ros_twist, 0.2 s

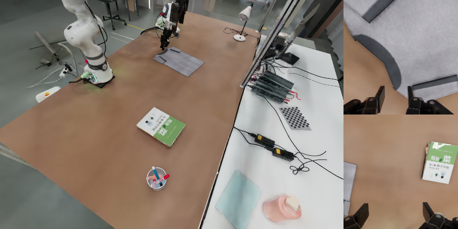R 546 -447 485, -4 -1 -100, 11 -99 0, 87. L 205 23 63, -19 -27 -94, 78 -62 2, 40. Camera 834 -1101 777, -23 55 -80, 89 46 7

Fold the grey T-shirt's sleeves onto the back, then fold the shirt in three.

right_twist: {linear: {x: 0.000, y: 0.000, z: 0.000}, angular: {x: 0.00, y: 0.00, z: 0.00}}
right_gripper: {position: 0.087}
left_twist: {linear: {x: -0.004, y: 0.011, z: -0.022}, angular: {x: 0.13, y: 0.08, z: 0.24}}
left_gripper: {position: 0.040}
